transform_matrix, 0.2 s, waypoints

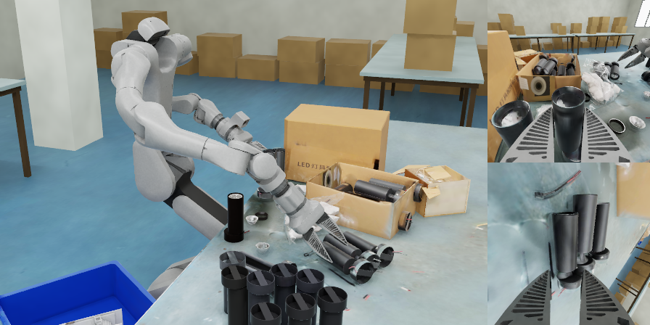R 727 -342 82, 62 21 -76, 51 63 59, 56. L 384 115 151, 87 -25 -44, -28 -96 0, 53. Camera 950 -1733 850, -32 88 -34, 94 34 0
right matrix: -0.603 0.509 0.615 0.727 0.749 0.627 0.215 -0.342 -0.277 0.590 -0.759 0.082; gripper: 0.056
left matrix: 0.418 -0.276 0.865 0.384 -0.121 -0.961 -0.248 0.115 0.900 -0.001 -0.435 0.151; gripper: 0.053

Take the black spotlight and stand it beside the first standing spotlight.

right matrix: -0.603 0.509 0.614 0.729 0.747 0.630 0.212 -0.340 -0.278 0.587 -0.760 0.075; gripper: 0.057
left matrix: 0.417 -0.277 0.865 0.384 -0.122 -0.961 -0.249 0.115 0.900 -0.002 -0.435 0.147; gripper: 0.036
